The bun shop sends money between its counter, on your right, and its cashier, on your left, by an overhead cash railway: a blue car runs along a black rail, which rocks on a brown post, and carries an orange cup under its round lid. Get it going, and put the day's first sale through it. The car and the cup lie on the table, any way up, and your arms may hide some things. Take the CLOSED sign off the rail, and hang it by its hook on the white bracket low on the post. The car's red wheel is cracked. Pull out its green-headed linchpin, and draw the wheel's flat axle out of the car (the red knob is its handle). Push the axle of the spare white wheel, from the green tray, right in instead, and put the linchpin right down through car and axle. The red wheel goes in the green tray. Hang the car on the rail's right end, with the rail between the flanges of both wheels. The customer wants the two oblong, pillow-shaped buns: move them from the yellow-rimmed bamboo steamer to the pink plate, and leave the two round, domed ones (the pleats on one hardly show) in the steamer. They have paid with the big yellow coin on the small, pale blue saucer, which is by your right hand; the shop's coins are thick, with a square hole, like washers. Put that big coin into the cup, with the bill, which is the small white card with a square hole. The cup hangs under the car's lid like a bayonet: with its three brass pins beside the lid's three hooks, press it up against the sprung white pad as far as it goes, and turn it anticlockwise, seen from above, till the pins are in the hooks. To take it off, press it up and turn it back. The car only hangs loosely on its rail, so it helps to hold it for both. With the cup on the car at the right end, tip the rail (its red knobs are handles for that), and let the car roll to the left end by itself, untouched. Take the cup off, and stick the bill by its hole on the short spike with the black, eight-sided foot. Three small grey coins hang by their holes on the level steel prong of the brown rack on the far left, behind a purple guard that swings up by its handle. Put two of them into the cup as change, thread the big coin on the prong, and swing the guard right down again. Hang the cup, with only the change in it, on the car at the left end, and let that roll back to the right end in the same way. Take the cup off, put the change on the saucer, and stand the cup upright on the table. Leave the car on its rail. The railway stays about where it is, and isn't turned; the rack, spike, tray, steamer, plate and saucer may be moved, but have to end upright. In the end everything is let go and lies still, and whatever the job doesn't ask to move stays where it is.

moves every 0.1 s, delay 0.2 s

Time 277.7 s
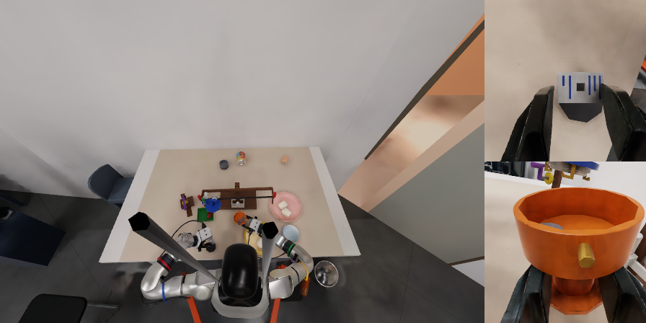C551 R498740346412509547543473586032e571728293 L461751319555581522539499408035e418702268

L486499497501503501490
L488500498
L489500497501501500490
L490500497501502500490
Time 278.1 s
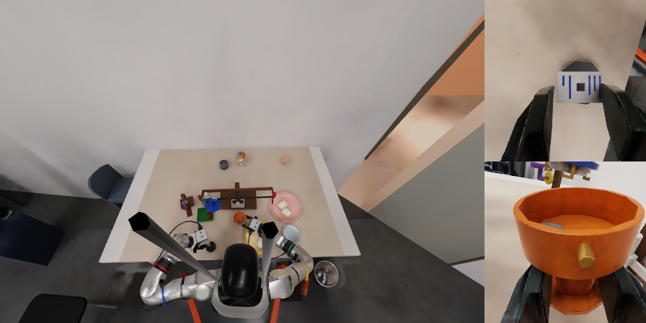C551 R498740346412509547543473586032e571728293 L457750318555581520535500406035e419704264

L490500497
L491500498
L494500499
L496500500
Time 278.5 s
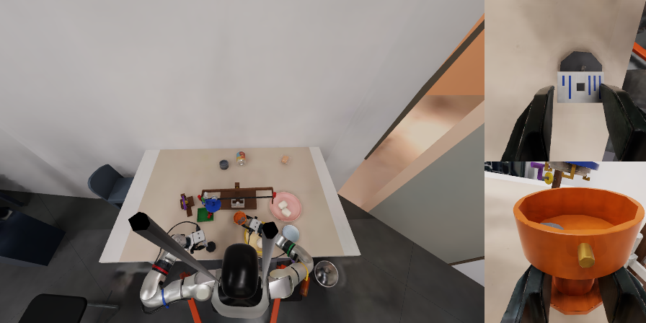C551 R498740346412509547543473586032e571728293 L454750316556581519532500405035e419705263

L497501500
L497501500
L497501500
L498500501
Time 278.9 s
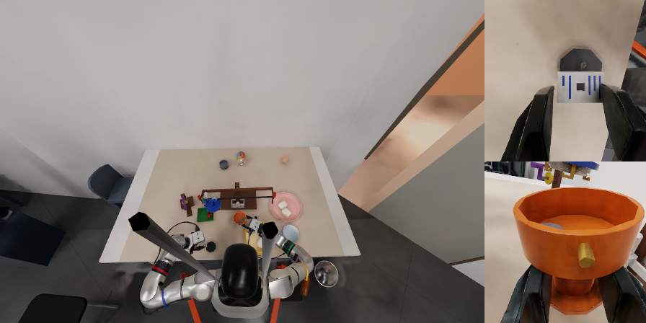C551 R498740346412509547543473586032e571728293 L454750316556580520532501405035e419705262

hold
hold
hold
hold
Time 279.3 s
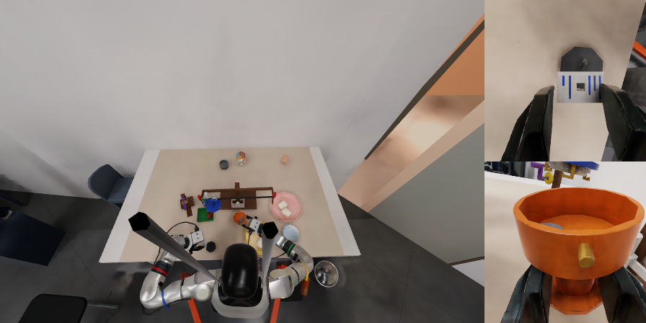C551 R498740346412509547543473586032e571728293 L453750317556581520533501406035e419705262

L502502500
L505503500
L508504500
L509504500
L510504499
L509504499
L510504499500501500490
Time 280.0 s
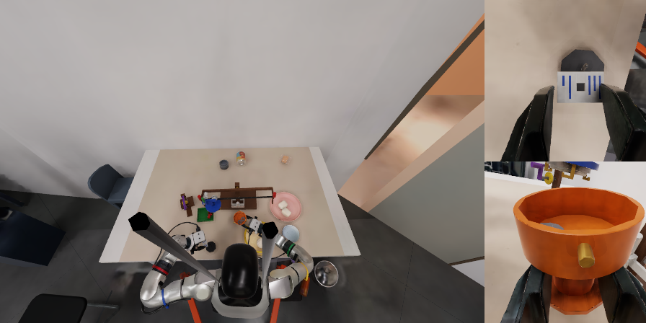C551 R498740346412509547543473586032e571728293 L455752317555581521534501406035e419705263

L509504500
L510505499
L509505499
L509505499
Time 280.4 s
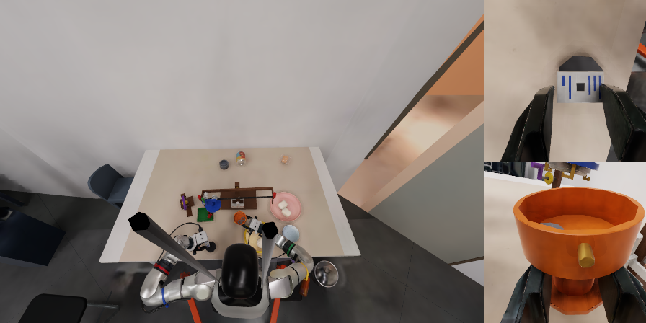C551 R498740346412509547543473586032e571728293 L458753317555581521533502406035e419705264

L507504499
L505504499
L503505499
L503505499
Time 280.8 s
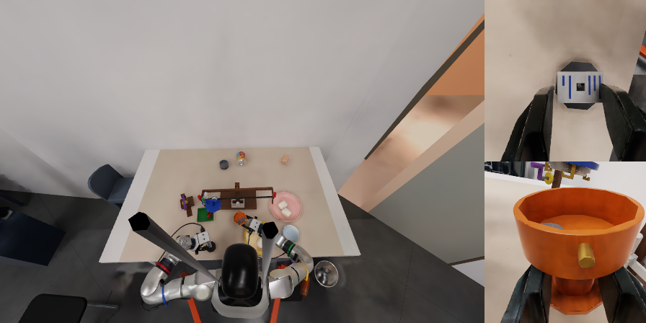C551 R498740346412509547543473586032e571728293 L459755317555581521533502406035e419705265

L502506499
L501507499
L500508500
L500506500
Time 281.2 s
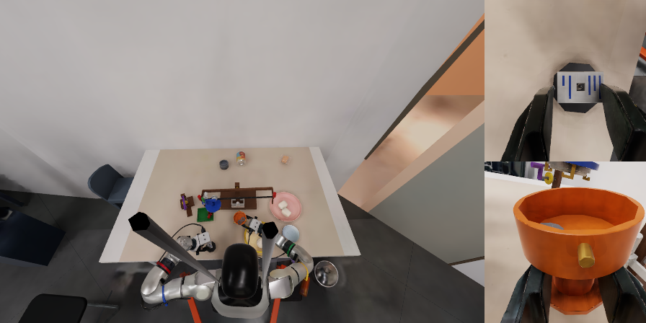C551 R498740346412509547543473586032e571728293 L460756317555581520533501406035e418705266

L501507500
L501508499
L501508499
L501508499
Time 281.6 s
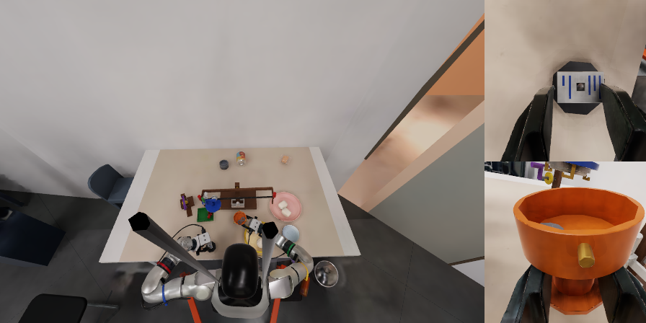C551 R498740346412509547543473586032e571728293 L460759317555581520533501406035e418706266

L500509500
L500508500
L501508499
L501509499
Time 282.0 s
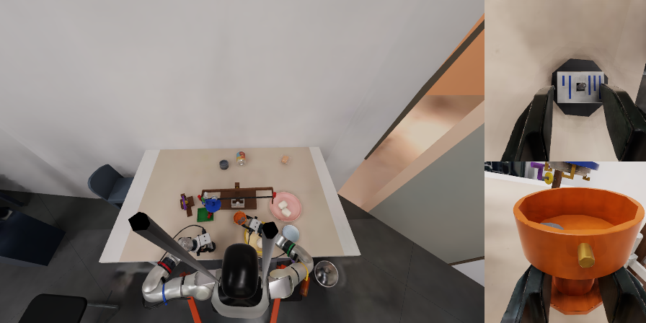C551 R498740346412509547543473586032e571728293 L460761317555581520533501406035e419707267

L501508499
L501505499
L501503499
hold
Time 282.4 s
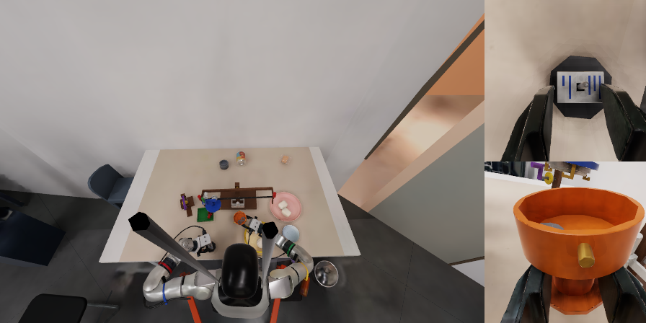C551 R498740346412509547543473586032e571728293 L460763317555581520533501406035e419708267

hold
hold
hold
L501500500500500501514
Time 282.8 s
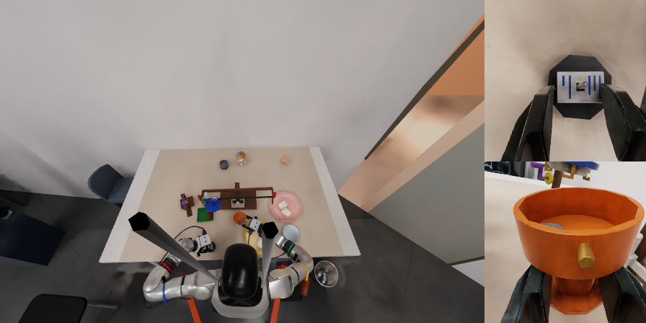C551 R498740346412509547543473586032e571728293 L460764317555581520533501406035e419708267

L501500500500500501510
L501500499499500500508
hold
hold
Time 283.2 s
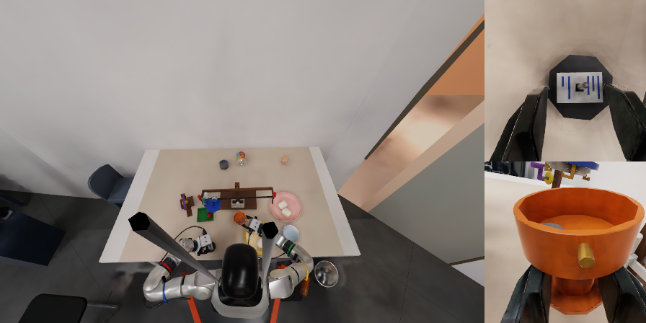C551 R498740346412509547543473586032e570728293 L460764317555581520533502406043e419708267

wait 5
R492503502496503500490 L494486500
R485505505493507500490 L489472499501500499500
R480508505490509499490 L486461502503500499500
R477510506488511498490 L492457517509497493500
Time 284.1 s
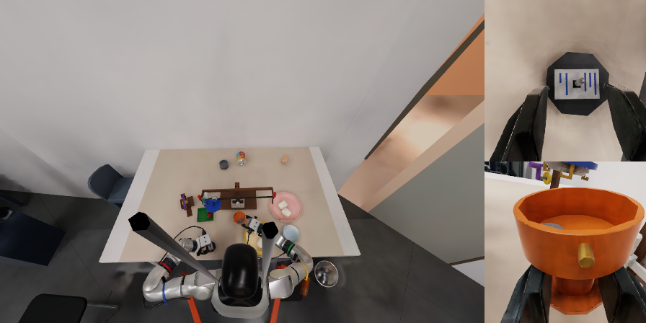C551 R495741347413509549546476585032e569728294 L458761315554582518534498406043e419707266

R474511506487512498490 L495459526512495488500
R480508504490508498490 L497473521509495489500
R482510505489509498490 L497475521509494488500
R479510507488511498490 L497472523509494487500
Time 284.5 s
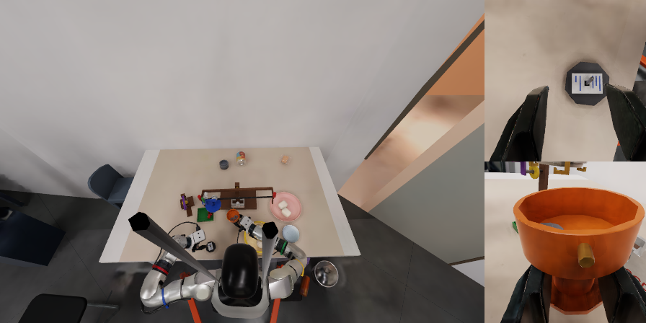C551 R487743349420517558556486581032e563730298 L456749321561574528538504407043e419705263

R480508504490508499490 L497476520508494489500
R480508508495508499490 L496475521507494488495
R477506513500510501490 L497472524509494486495
R477503509501507502490 L497476520508495488500
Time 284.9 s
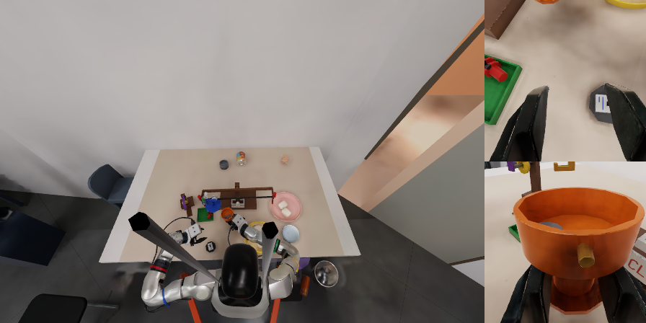C551 R481745352428523565566493575032e555733302 L456741327569562537543506410042e419708264

R481503514504508501490 L496478519507494488500
R476499516505509502490 L496474523508493486500
R478498512505507502490 L497477520507494489500
R479499513505507502490 L496477520507494488500
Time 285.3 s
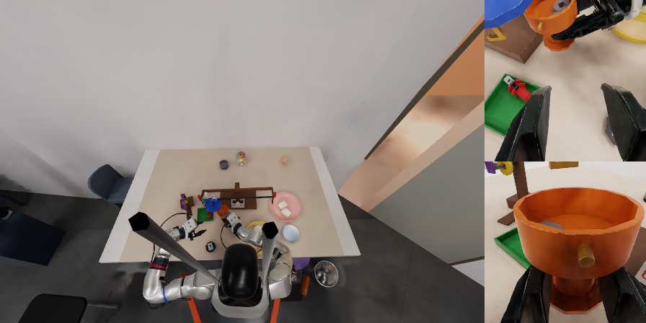C551 R471746356433520572572495569032e546735303 L455731336574547548550508414039e419710267

R479500515505508502490 L496477521507494488500
R475498510504506503490 L497477520507494488500
R490500508503504500490 L499484518507493487495
R497499503503502500490 L500489517507493485495
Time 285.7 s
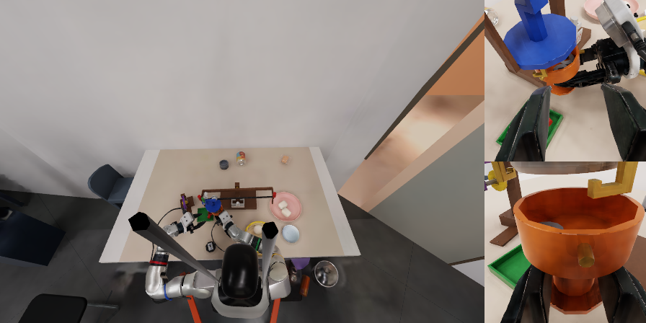C551 R463746361439515578578496562032e535736304 L454724343577532556557507418039e419712270

R497496499 L501491514506495488500
R496496498 L502496512505495488500
R495497497 L503497511506495488500
R495497497 L503497511506495488500
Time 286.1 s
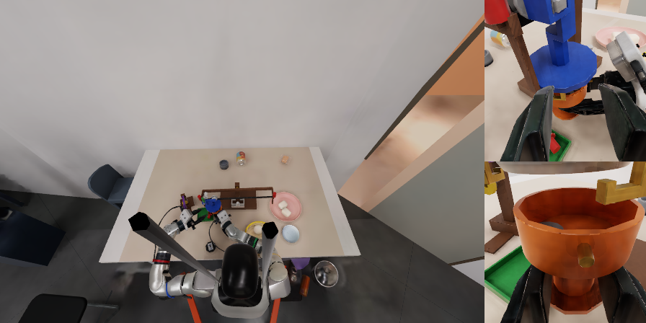C551 R464746363442515580580495559032e532736304 L455721348576517562563503422035e420717272

R496498497 L501497507504496494500
R497498498 L501498506503497494500
R498499499 L502497507504497493500
L504498508505496491500
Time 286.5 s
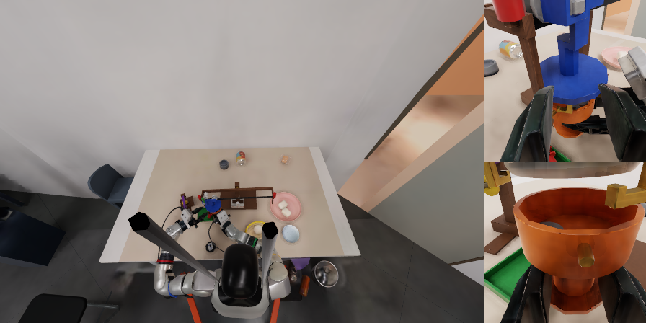C551 R463746362441514580580494560032e532736304 L456721351574506567567499426035e422723273

L503498508505496491500
L502498506504497494500
L501498503503498498500
L501498501
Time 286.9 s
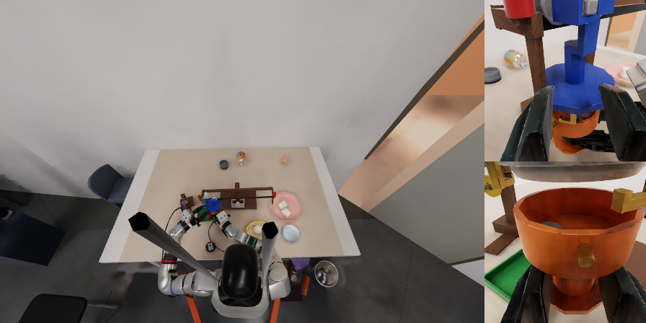C551 R463746362441513580580494560032e532736304 L457721353571495570570494428035e424727274

L501498500
L502498500
L502498500
L501498500
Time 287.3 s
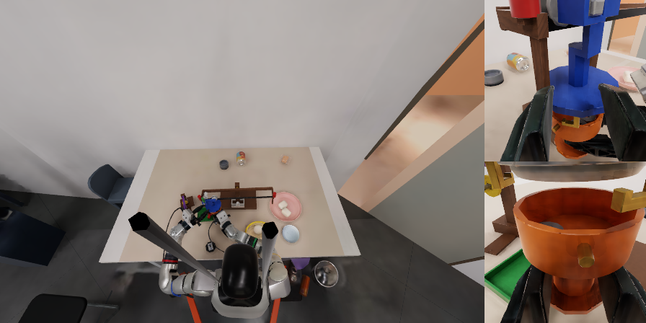C551 R463746362441513580580494560032e532736304 L457721354571494571570494429035e424727274

L501498500
hold
hold
hold
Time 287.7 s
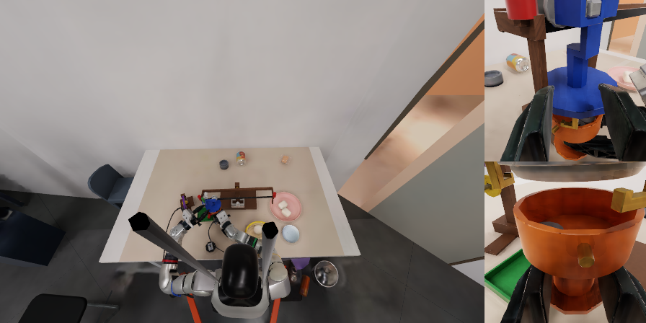C551 R463746362441513580580494560032e532736304 L457721354571494570570495429035e425728275

L506499506500499499500
L510499511500499498500
L513500513500499498500
L511503512
L505505509
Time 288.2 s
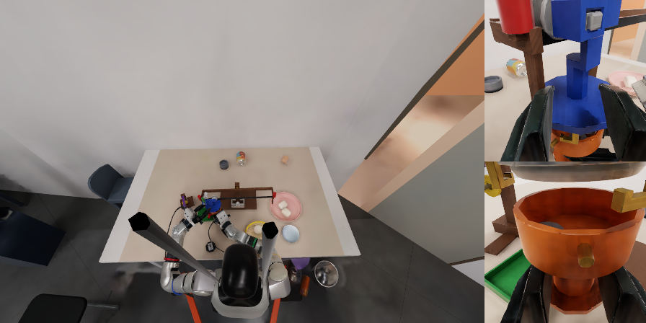C551 R463746362441513580580494560032e532736304 L460719356571491570570495429035e425729276

L503504509498497500500
L502504509498497500500
L502503510498497500500
L502503510498497500500
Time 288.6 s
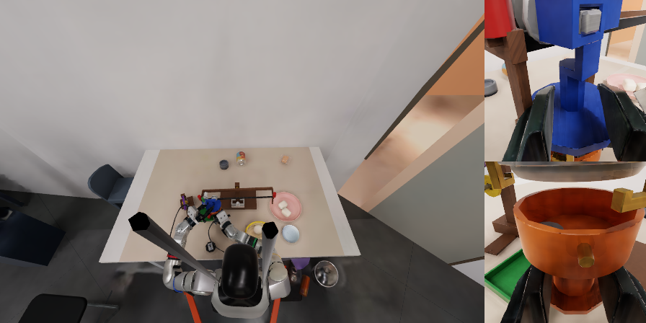C551 R463746362441513580580494560032e532736304 L463719358571490570570495428033e427730279

L502503510498497500500
L501503510498497500500
L499503508498497500467
L496503506499498500467
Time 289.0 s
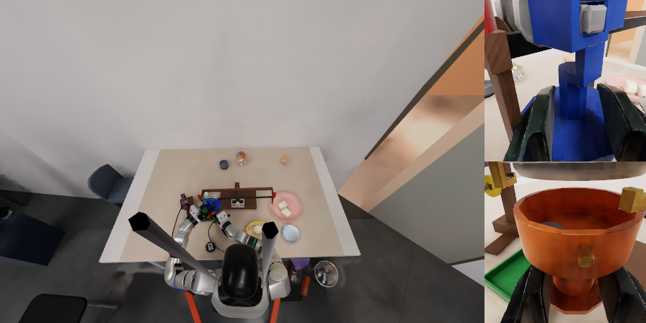C551 R463746362441513580580494560032e532736304 L466719360571491570570494429033e427730281

L499502501499500500480
L500503501499500500481
L500502501499500500481
L500503501
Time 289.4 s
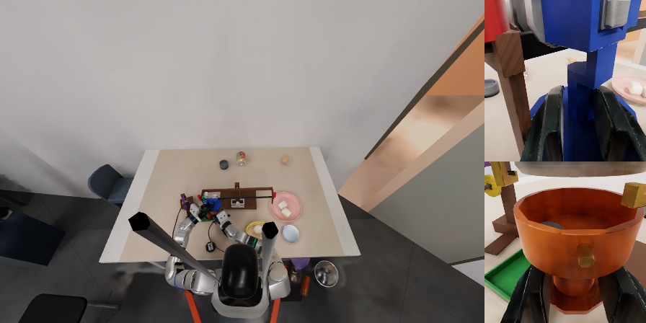C551 R463746362441513580580494560032e532736304 L465719361569491572571494430020e428730282

L500503501
L500502500
L500502500
L500502500
L500502500
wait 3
R502498499499498498490
R503496499498497495490
R502497499497498496490
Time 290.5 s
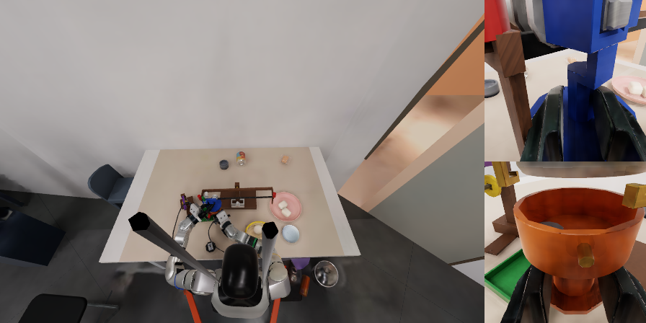C551 R463745362441513580580493560032e532735304 L465719361569491572571494430020e428730282

R500499499497499498490
R501498500
R501495501
R501494501
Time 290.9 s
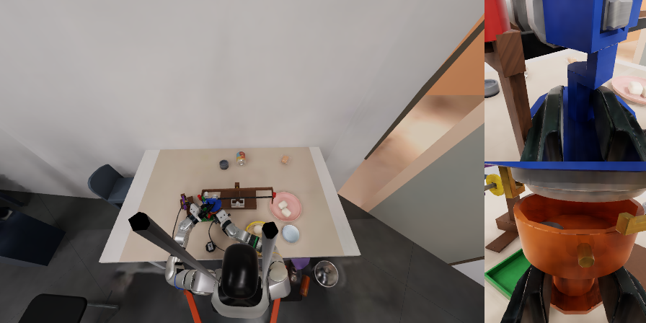C551 R463744361439516578577491563032e534734305 L465719361569491572571494430020e428730282

R501492502
R501491502 L500505500498500501490
R500490502 L500508500
R500488502 L500511500496500501490
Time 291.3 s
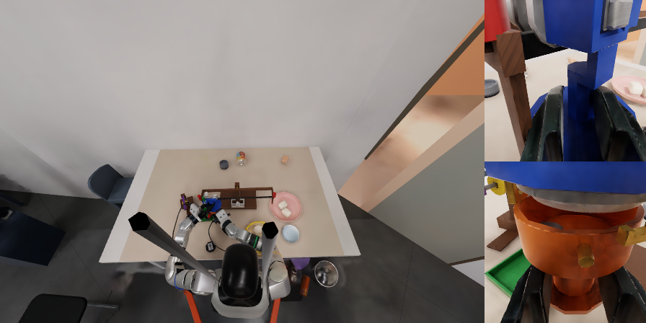C551 R463743361439519577577491563032e534733306 L465719361569491572571494430020e428730282

R500488502 L499512500496500501490
R499486502501501503490 L499515500495499501490
R499484502501501504490 L499517500494499502490
R499483502501501504490 L500519500493500502490
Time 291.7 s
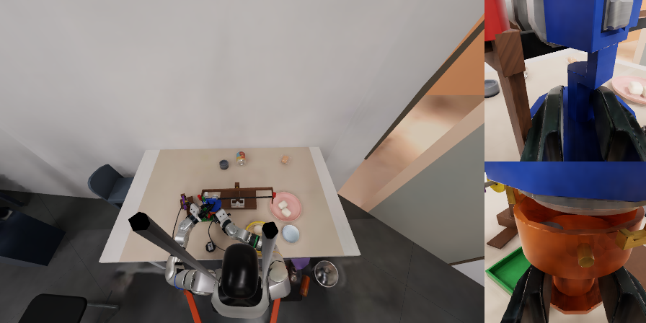C551 R463743361440521577577490563032e534733306 L465720361569491572571494430020e428730282

R499484502502501504490 L499519500493500502490
R498484503502500505490 L499518500494499502490
R498483503502500505490 L499517499494500502490
R498484503502500505490 L499517499494500502490
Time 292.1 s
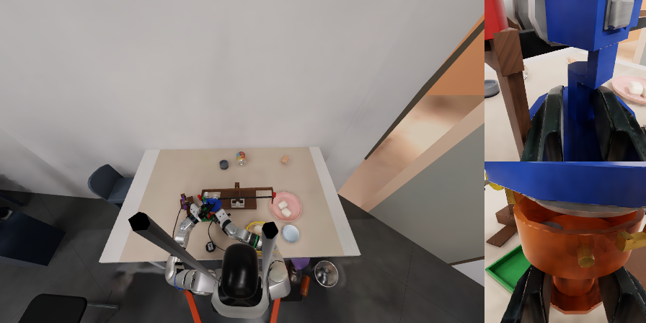C551 R463743361440522577577490563032e534733307 L465720361569491572571494430020e428730282

R498484503503500505490 L499517499494500502490
R498484503503501505490 L500517499494500501490
R498485502503501505490 L500517499494500501490
R499486502502501504490 L499517500494499502490
